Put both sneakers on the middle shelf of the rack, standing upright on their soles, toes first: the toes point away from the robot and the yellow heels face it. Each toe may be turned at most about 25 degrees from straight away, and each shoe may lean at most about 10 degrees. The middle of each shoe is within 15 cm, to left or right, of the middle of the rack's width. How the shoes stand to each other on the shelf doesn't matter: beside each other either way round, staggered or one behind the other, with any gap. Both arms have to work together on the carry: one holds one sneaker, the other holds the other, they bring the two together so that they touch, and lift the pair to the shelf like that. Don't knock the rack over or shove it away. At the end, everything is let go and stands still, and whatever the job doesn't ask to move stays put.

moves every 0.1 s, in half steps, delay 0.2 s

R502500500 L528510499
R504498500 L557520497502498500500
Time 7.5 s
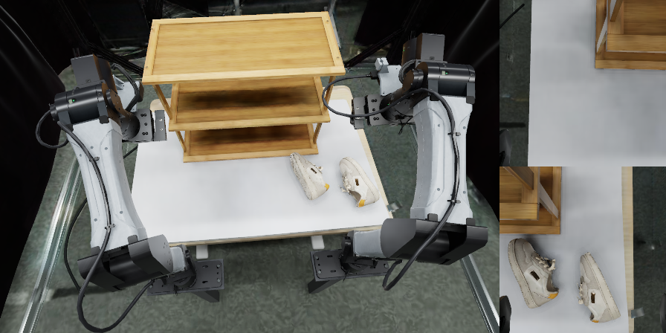C560 R571638367496589545599499511098 L435635353496588547599499511098

R504498500 L579530495504496500500
R504498500 L579526493506490501500
R506496501 L573522497510484501500
R508496501 L568522500510482501500
R506496501 L540516502508480501500
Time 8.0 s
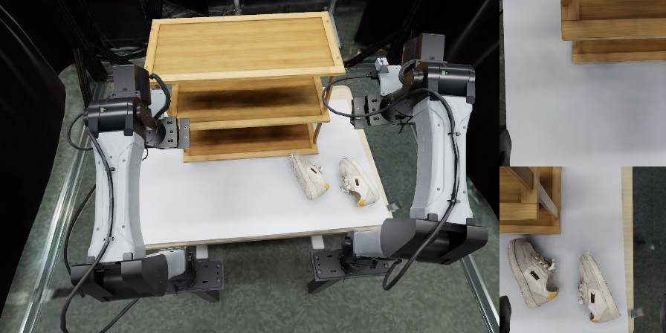C560 R571638367496589545599499511098 L449640352498588547600499505098

R504494500 L538514502508480501500
R502492500 L546516502508480501500
R504492500 L564524498508484501500
R504490500 L571528497508484501500
R504490498 L566528498508480501500
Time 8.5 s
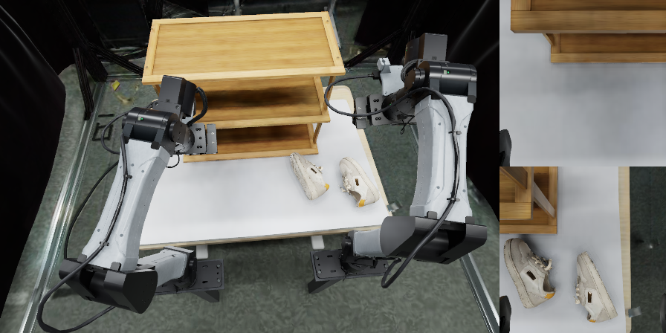C560 R573638368496590544599499511098 L463645352496587549600500508098

R502490498 L566528502508478501500
R498492498 L538520506506480501500
R498494498 L538524506506480503500
R498494498 L546524502506482503500
R500494496 L564532500506484503500
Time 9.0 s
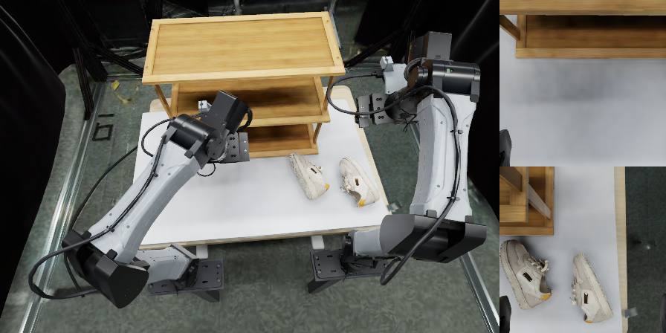C560 R574638368497589545599498510098 L479650351495586551599500510098

R500492496 L572536499506484503500
R500492496 L568536500508482503500
R500490498 L566534502508482503500
R498492498 L540520504508484503500
R498494496 L542514506508484503500
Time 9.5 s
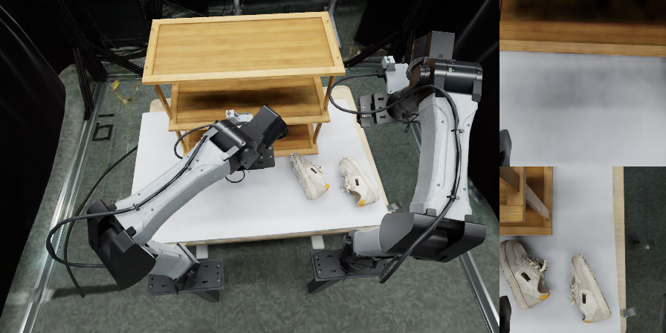C560 R575637368497589545599498510098 L495657350493585552599501513098

R498494496 L550510507510486501500
R500494496 L570514505510488501500
R500492496 L574522501510488503500
R500492496 L574522503510486503500
R498492496 L572520503510486501500
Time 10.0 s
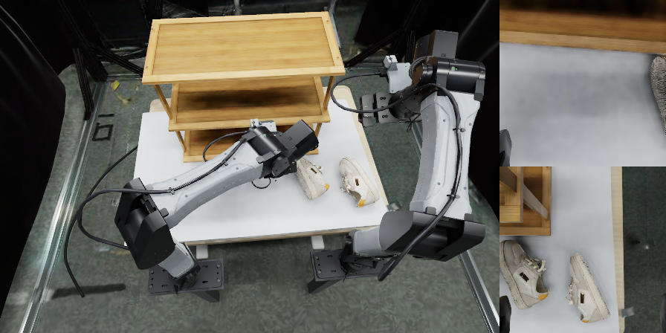C560 R576637368497589545599498510098 L508663349490584553599501517098

R496494496 L544510506510488501500
R498494498 L542510504510488503500
R498492498 L548512503510488505500
R500492498 L568520502510490505500
R500492496 L571528497507490507500
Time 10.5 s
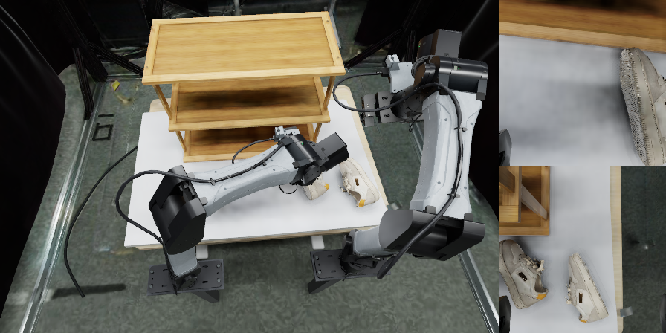C560 R577637368497589545599498510098 L523668350489582556598499521098

R500494496 L563530496505490509500
R498494496 L557524497507490509500
R496494498 L532514499505492509500
R496492498 L522512498505492511500
R498492496 L514510499505492511500
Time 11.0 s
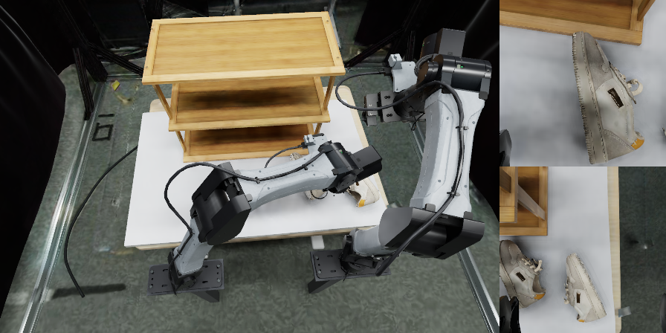C560 R578637368497589545599498510098 L541675349489581557597497523098

R498494496 L518510500505492511500
R496494496 L513514495505494513500
R494494495 L507512495505496515500
R494494497 L500508496503496514500
R496494498 L498506498503496512500
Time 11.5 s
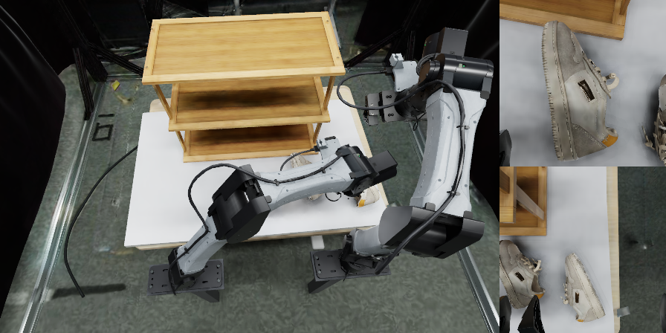C560 R579636368497589545599498510098 L548677349488580558597496526098

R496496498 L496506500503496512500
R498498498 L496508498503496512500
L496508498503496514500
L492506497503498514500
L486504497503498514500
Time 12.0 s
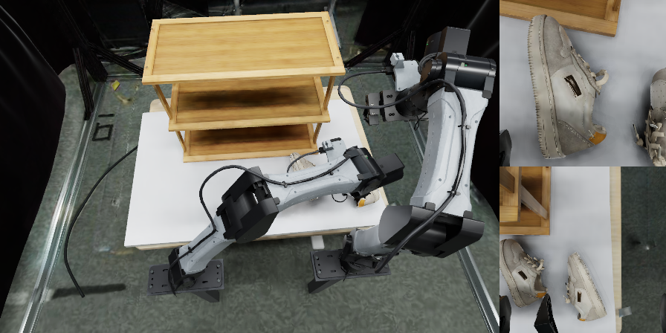C560 R578636368495589545599499511098 L552678349487580558596496527098

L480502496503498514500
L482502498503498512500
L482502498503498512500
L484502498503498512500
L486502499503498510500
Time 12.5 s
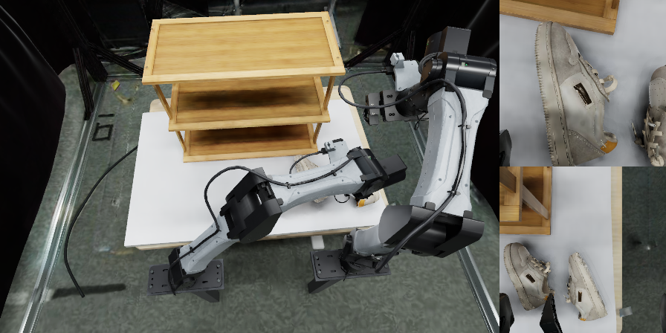C560 R578636368495589545599500512098 L553679349486580558596497527098

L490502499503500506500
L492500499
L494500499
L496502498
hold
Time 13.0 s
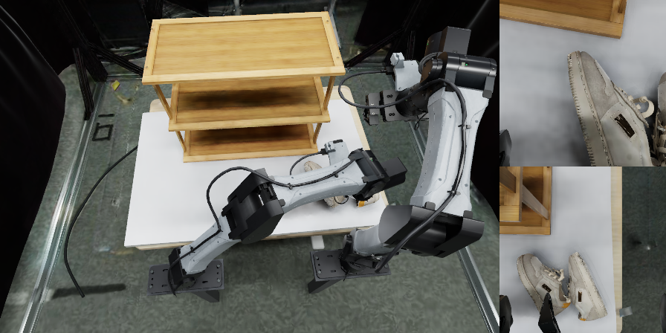C560 R578636368495589545599500512098 L551679349482578560596500528098

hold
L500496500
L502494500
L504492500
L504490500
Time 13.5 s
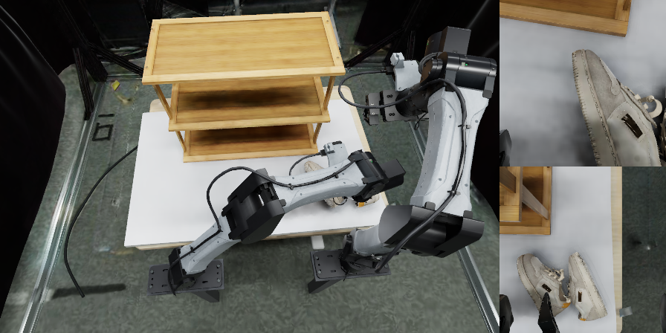C560 R578636368495589545599500512098 L550680348481578559596502528098

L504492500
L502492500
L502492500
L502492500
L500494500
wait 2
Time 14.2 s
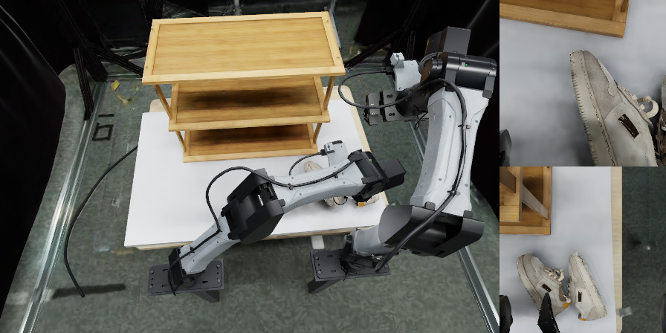C560 R578636368495589545599500512098 L551680349482578560596501528098

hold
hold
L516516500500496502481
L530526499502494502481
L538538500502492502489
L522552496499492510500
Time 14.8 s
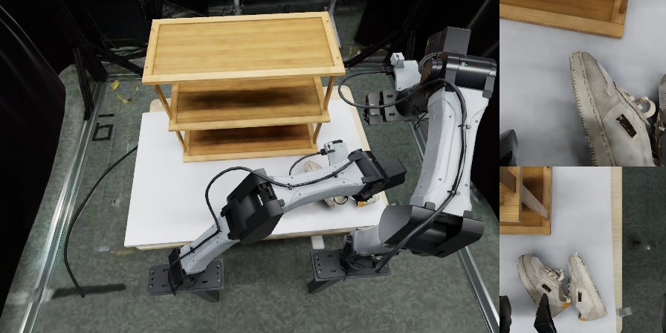C560 R578636368495589545599500512098 L552678349483578560596499528085

L506562497499492514500
L500556500499492512500
L500550502501492510500
L504546502501494510500
L504546500501494510500
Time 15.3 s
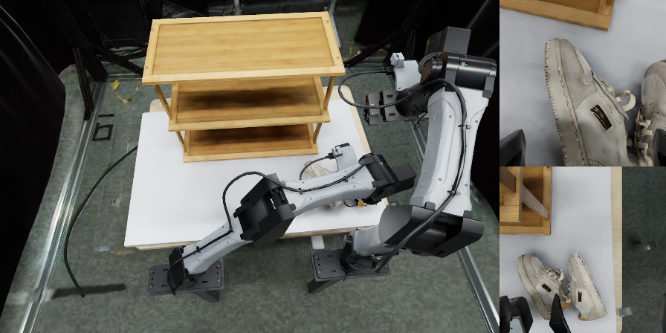C560 R578636368495589545599500512098 L557682348482578560595497532080

L502546500501496510500
L500548500501496512500
L500546500501496510500
L500542502501496510500
L496538500501498510500
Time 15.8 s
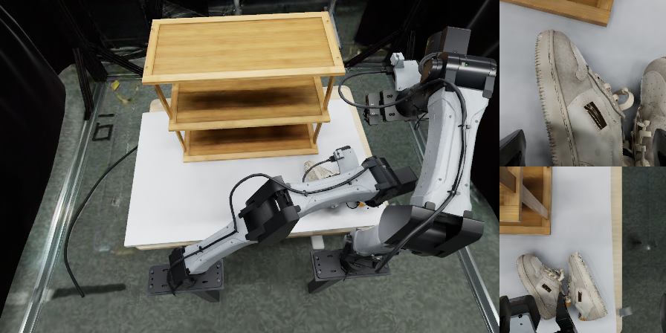C560 R578636368495589545599500512098 L559685348481577561594497534080

L496532502501498510500
L494530501499498510500
L494532501499498510500
L494532499499498510500
L494530499499500510500
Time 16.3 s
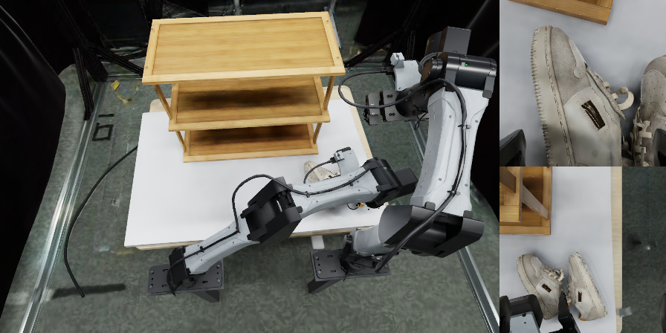C560 R578636368495589545599500512098 L559687348480577561594497535080

L494518499499500508500
L498504500
hold
hold
hold
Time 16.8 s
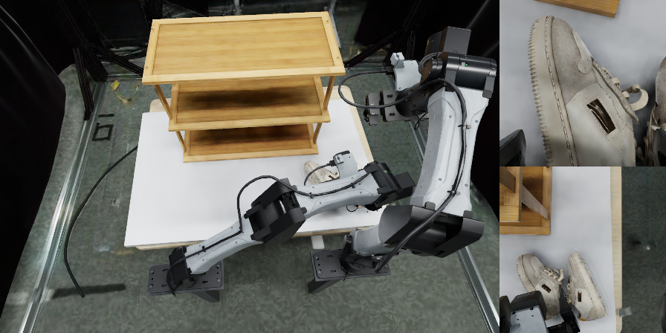C560 R578636368495589545599500512098 L559691348476576560594501535080

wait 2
L500506500
L500512500
L500518502
L500524502
L500526502
L502526502
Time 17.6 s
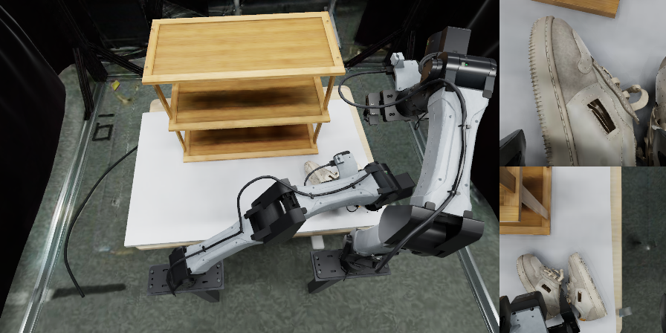C560 R578636368495589545599500512098 L559691348476576560594502535080

L502524502
L502522504
L502522504
L504520504
L504518504
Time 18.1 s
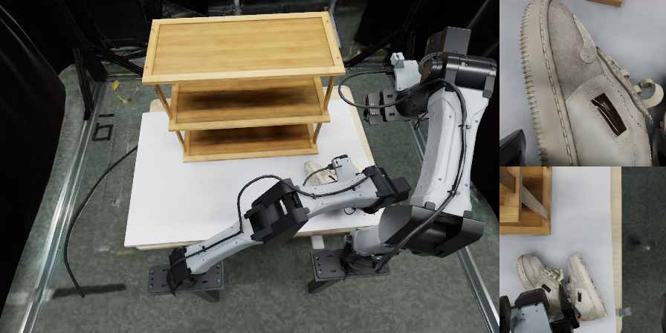C560 R578636368495589545599500512098 L558696348475576560594503535080

L500516502
L498514502
L496510500
L494508499
L494508499
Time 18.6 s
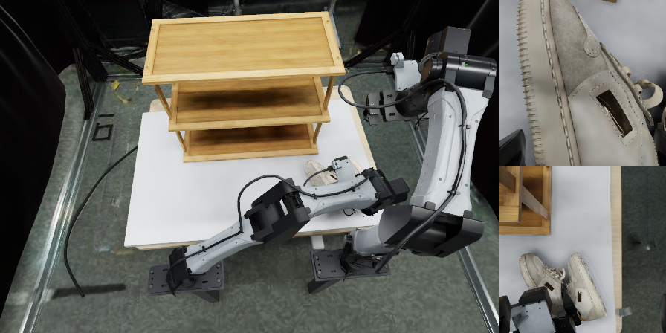C560 R578636368495589545599500512098 L559698349477575561594500535080

L494508499
L492506499
L492504497
L492504495
L494504495
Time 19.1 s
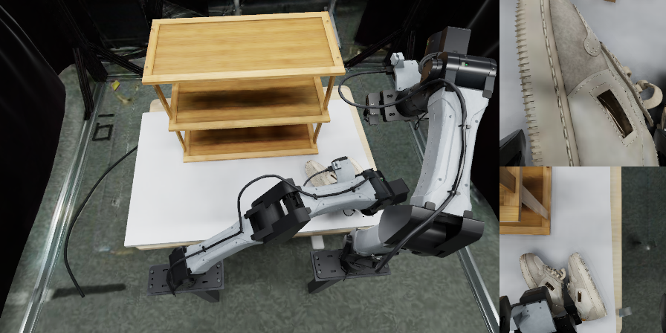C560 R578636368495589545599500512098 L559699349477575562594499535080

L494504495
L495502493
L495502493
L495502493
L495502493
L495502493
L494500495496500502460
L494498495496500502460
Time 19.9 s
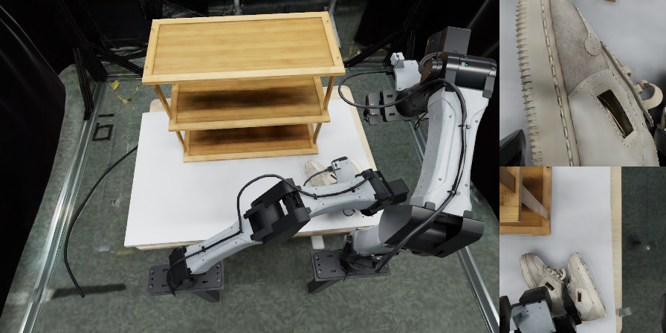C560 R578636368495589545599500512098 L559699349477575562594499535080

L494496497498500504460
L496496498500500502460
L476476498500500502460
L458456500
R500506496500498500500 L432456498500504502490
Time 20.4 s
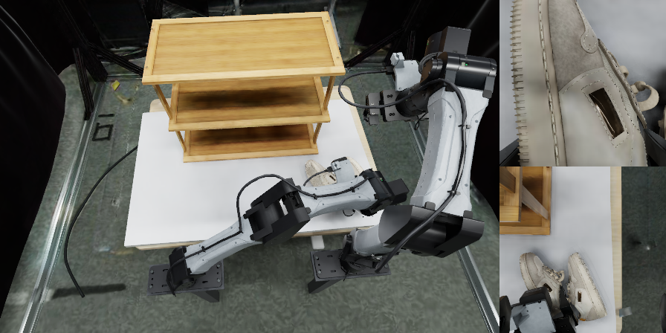C560 R578636368495589545599500512098 L559699348478576561594499535064

R503514492502496500500 L427454507504508496460
R503522488502494500500 L430450517511508489460
R499518486502494502500 L477450530516506481460
R496532478506486503500 L499450534521508474490
R497550468510480503500 L499456534523510472490
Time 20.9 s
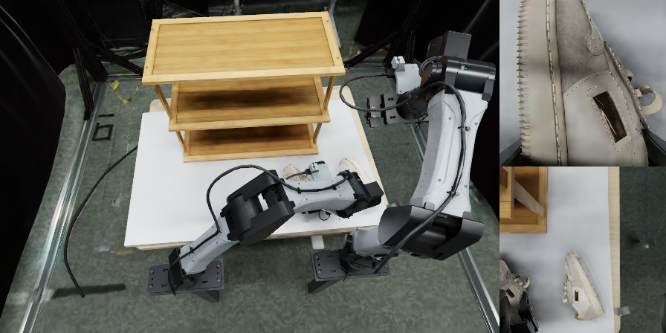C560 R580638367496590544599499511098 L539698343469579554594515531062

R500572458512476505500 L475462528520512476490
R496546474512478503500 L495456534522508476490
R494542481516474504500 L506452539523508472490
R494548483518472504500 L509456537525508472490
R497570468516470506500 L489460533522508476490
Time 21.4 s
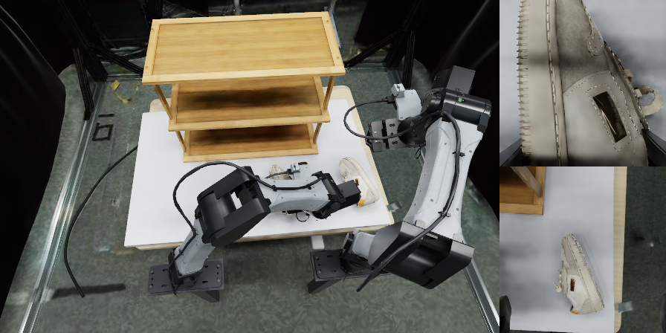C560 R582649360492589545599500517098 L528697342474580554596514525062

R492548477514474503500 L503456536522506478490
R490546481516472504500 L506454539522506476490
R492550479518470504500 L502456538524506476490
R493570465516468506500 L485460533522506478490
R490550475514472505500 L501458536524504478490
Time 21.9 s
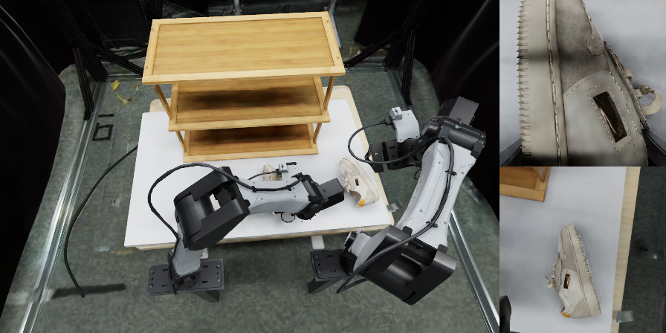C560 R584660354486586549596500528098 L519697342479581555597512520062

R486544481516470504500 L505460537524504476490
R486540483516472504500 L509466537524504476490
R486546475514476505500 L499470534524502478490
R484542476512476505500 L502466538524500478490
R482532482512478505500 L510466539524500480490
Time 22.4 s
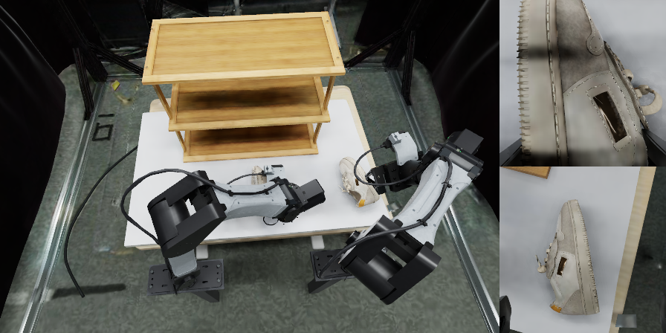C560 R586672348480584550593500538098 L510698340482581556598511515062

R481524488512480505500 L515466538522498480490
R479518490509484507500 L519472536522498482490
R479516492507486509500 L519478534522496482490
R479516492505488511500 L517482534520496484490
R479518492505490511500 L515488534519494486490
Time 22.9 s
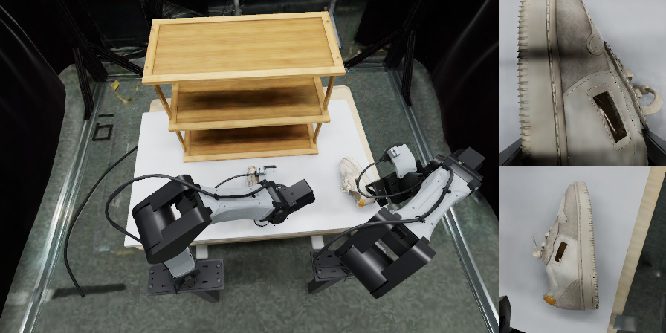C560 R587677345477582552589497545098 L506698340486581557599508513062

R479518490505492513500 L513492531519494486490
R477518490505492513500 L511496531517494488490
R477512492503494512500 L513496531517494488490
R474508496503494510500 L513494529515492489490
R474504496503496510500 L515494530515492489490
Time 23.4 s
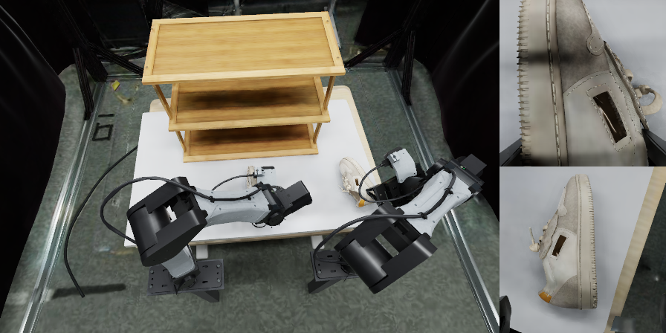C560 R588680344475581553588495548098 L506698340488580559599506512062

R474504496503496512500 L515494530513492489490
R474504496501496512500 L515494530513492489490
R474504496501496512500 L515494530513492489490
R476502496501498510500 L515494530513492489490
R480502496499498510500 L515494530513492489490
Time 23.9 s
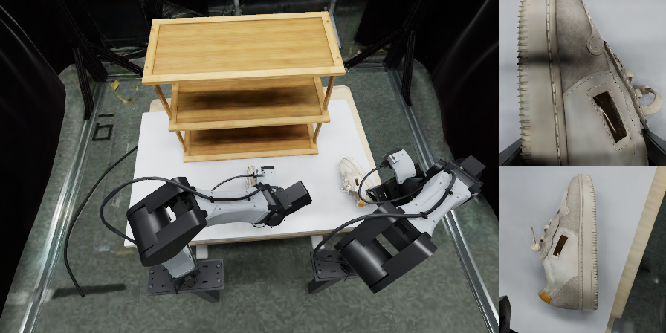C560 R587680344474581553587495549098 L506699340488579560599506512062

R488500497499498506500 L515494530513492489490
R494498497 L515494530513492489490
L515494530513492489490
L515494530513492489490
L515494530513492489490
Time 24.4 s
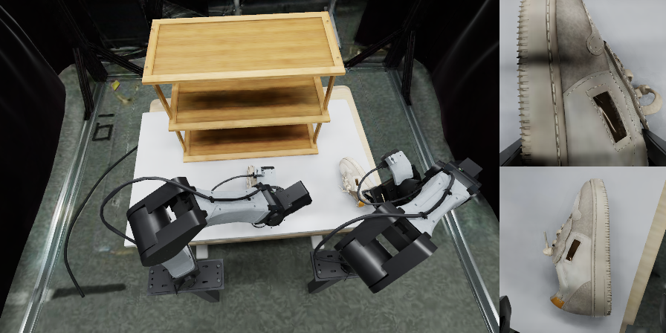C560 R585681343470579553587499550098 L506699340488579560599506512062

L515494530513492489490
L515494530513492489490
R497528508508500503500 L507496515507496495536
R491554515515500507500 L500500500500500500536
R491554515515500507500 L500498500500500500531
R500548522520502504500 L513488509517500494500
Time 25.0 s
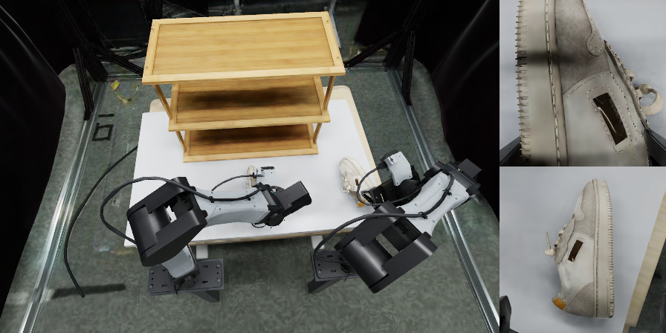C560 R583683343468578553586501550098 L505699340487580559599507512081

R509538529522502500500 L524480518531498487500
R507542527522502502500 L526476525540498484500
R508532523518502500500 L531466529542496482500
R510524523516502498500 L535460535542494480500
R510518521514502497500 L537458538540492478500
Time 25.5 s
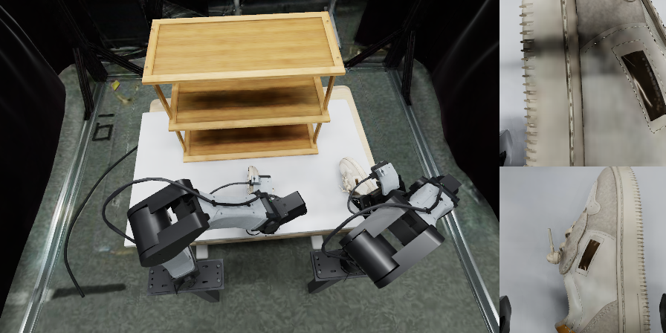C560 R580694344463572559586503551098 L501703335484580558599514509097

R508520519512502499500 L535458537538492478500
R507518515510502501500 L535460535536492477500
R505516515510502501500 L537458534536494477500
R505516515508504501500 L537458534536494477500
R503516512508502501500 L535458533536494477500
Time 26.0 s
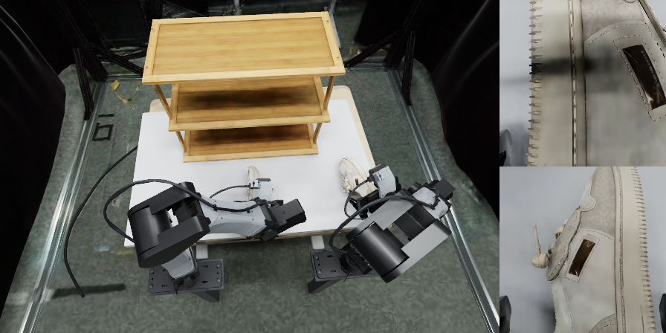C560 R580698346462568563586500551098 L501703336485574565599513509097

R505512511506504501500 L535458533532492477500
R505506509506502501500 L535458531530492477500
R505502509 L537460532526492476500
R503502506 L535460529526494476500
R502502504 L535462529524494478500
